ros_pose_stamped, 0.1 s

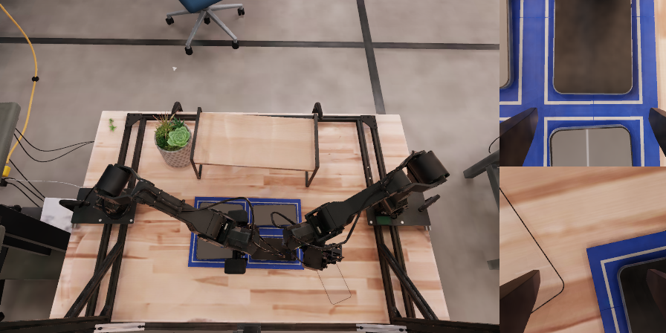R -176 -175 51, -37 8 -92, 23 97 -1, 78. L -136 18 49, -1 -39 -92, -100 2 0, 79. Camera -308 11 1028, 42 -1 -91, 0 -100 1
right_pose: {position: {x: -0.1756, y: -0.1753, z: 0.0508}, orientation: {x: -0.116, y: -0.974, z: -0.018, w: 0.193}}
right_gripper: {position: 0.0783}
left_pose: {position: {x: -0.1357, y: 0.0176, z: 0.0495}, orientation: {x: 0.685, y: -0.701, z: 0.137, w: 0.144}}
left_gripper: {position: 0.0792}

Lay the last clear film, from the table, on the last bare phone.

right_pose: {position: {x: -0.1790, y: -0.2069, z: 0.0434}, orientation: {x: 0.021, y: -0.981, z: 0.008, w: 0.193}}
right_gripper: {position: 0.0798}
left_pose: {position: {x: -0.1356, y: 0.0178, z: 0.0493}, orientation: {x: 0.685, y: -0.701, z: 0.137, w: 0.143}}
left_gripper: {position: 0.0798}
